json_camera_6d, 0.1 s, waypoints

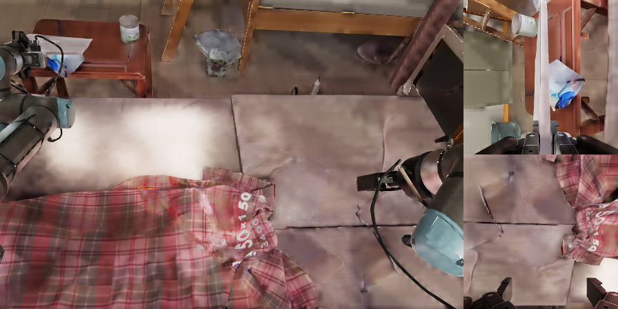R 300 62 750, -18 18 97, -98 2 -18, 87. L -609 -311 1114, -15 -38 91, -7 93 37, 15. Camera 993, 13 -62 -77
{"right": {"position": [0.300, 0.062, 0.750], "rotation": [0.051, 0.983, -0.175, -0.983, 0.019, -0.183], "gripper": 0.087}, "left": {"position": [-0.609, -0.311, 1.114], "rotation": [0.986, 0.003, 0.168, -0.067, 0.926, 0.373], "gripper": 0.015}}

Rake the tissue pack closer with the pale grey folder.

{"right": {"position": [0.300, 0.062, 0.750], "rotation": [0.051, 0.983, -0.175, -0.983, 0.019, -0.184], "gripper": 0.087}, "left": {"position": [-0.611, -0.307, 1.108], "rotation": [0.986, 0.003, 0.169, -0.067, 0.924, 0.375], "gripper": 0.000}}
